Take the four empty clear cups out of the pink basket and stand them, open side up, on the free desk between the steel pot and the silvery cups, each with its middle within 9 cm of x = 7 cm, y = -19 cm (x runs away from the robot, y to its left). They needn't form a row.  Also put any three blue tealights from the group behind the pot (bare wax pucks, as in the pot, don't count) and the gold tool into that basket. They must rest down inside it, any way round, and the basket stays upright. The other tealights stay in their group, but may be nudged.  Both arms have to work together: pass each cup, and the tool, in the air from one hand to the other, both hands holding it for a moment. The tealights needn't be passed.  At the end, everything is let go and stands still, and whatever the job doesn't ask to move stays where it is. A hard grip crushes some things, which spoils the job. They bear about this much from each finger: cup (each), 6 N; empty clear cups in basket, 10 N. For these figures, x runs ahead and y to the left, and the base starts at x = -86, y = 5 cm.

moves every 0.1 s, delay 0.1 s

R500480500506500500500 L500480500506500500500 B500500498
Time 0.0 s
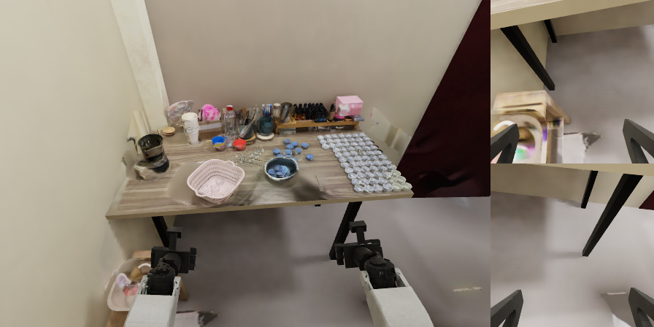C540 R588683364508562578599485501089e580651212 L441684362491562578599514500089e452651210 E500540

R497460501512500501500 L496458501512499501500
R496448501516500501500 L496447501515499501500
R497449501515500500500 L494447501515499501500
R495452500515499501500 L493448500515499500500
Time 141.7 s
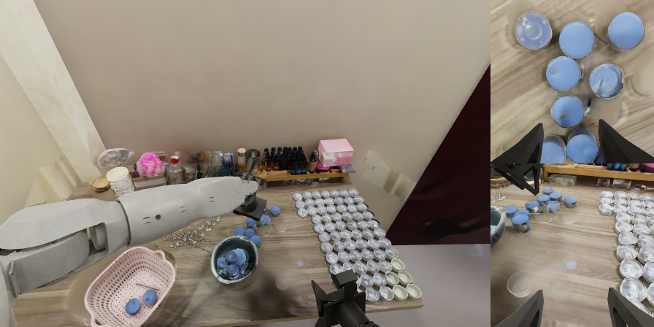C540 R547665320474538589596499528054e612644176 L502676380512595528591501458047e418592296 E500540

hold
L499511500499500500509
L498519501499500500509
L498522501500500500506
L501518496
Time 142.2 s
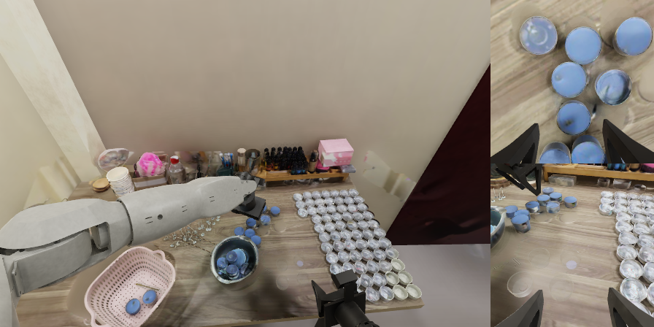C540 R547665320474538589596499528054e612644176 L500679383513595529591500458055e419593296 E500540

L501515496
L501512499
L501511499
L501511498e504510497
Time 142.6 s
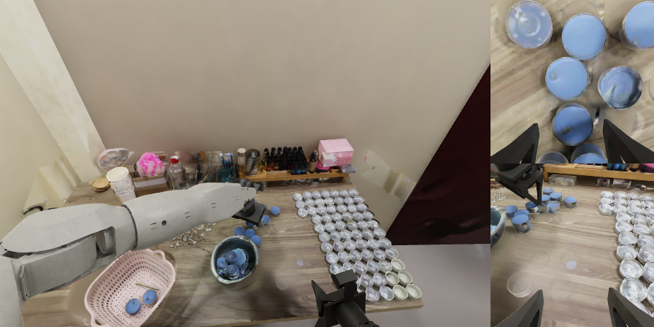C540 R547665320474538589596499528054e612644176 L500683382513595528591500458055e420596296 E500540

L501512497e504511496
L501513496
L501512497
L501508498
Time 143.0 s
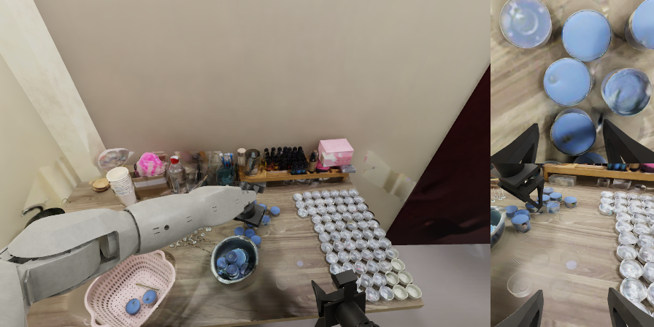C540 R547665320474538589596499528054e612644176 L501687382513595528591500458055e421598295 E500540

L501505498
L501504497
L501504498
L501503498
L501503498
L501503498
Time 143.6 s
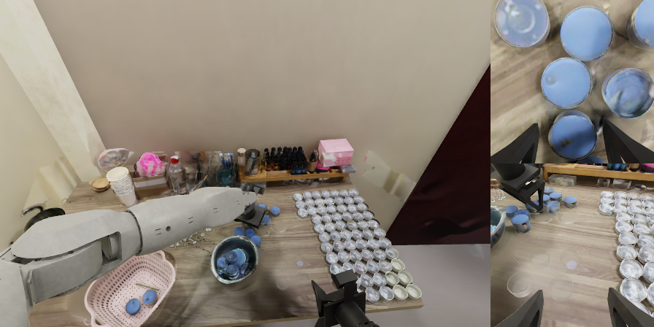C540 R547665320474538589596499528054e612644176 L501688382513595528591500458055e422598295 E500540

L501502499
L500501499
hold
hold
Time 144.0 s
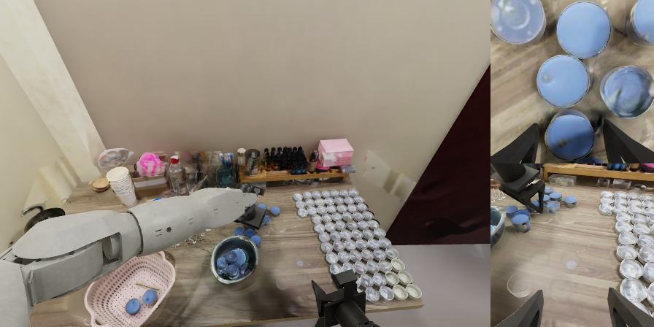C540 R547665320474538589596499528054e612644176 L501688381513595528591500458055e422598295 E500540

L499499501500500500480
L499500501500500500480
L500500500500500500489
hold
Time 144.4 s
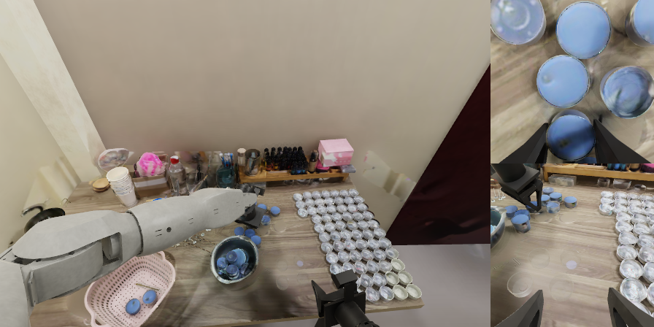C540 R547665320474538589596499528054e612644176 L501688381513595528591500458038e421598295 E500540

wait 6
L500496500501500500500
L500493501502500499500
L501487501503500498500
L498484501504499498500
L496478503503499499500
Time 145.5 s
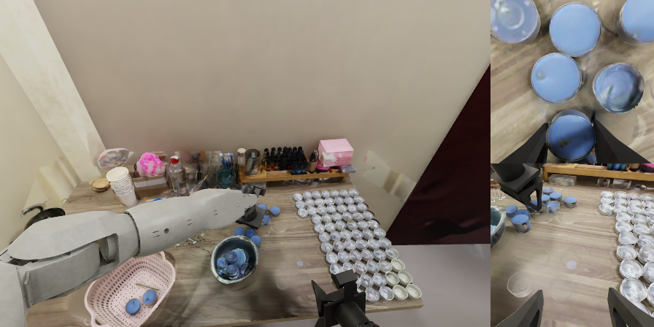C540 R547665320474538589596499528054e612644176 L502686380514594531591500458038e419598294 E500540

L497475504
L493461501500496500500
L489449496499492500500
L479459489497493500500
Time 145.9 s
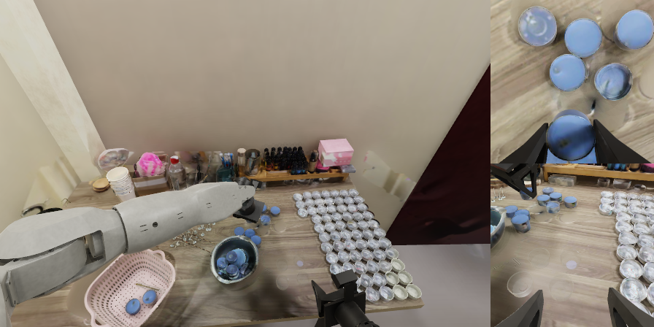C540 R547665320474538589596499528054e612644176 L500673379513594531593499464038e414594293 E500540

L470477485496494502500
L465489481495494503500
L466496479496494501500e472483489
L467497480498495500500e470483487
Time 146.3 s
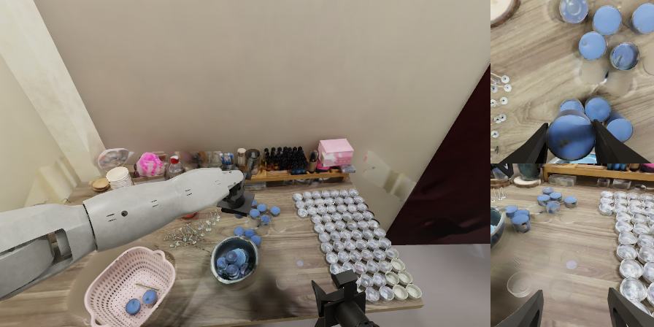C540 R547665320474538589596499528054e612644176 L488666372508596526596499472038e404589289 E500540

L466494482499495501500
L478491493501496500500
L479494490500496500500
L475496484500495500500
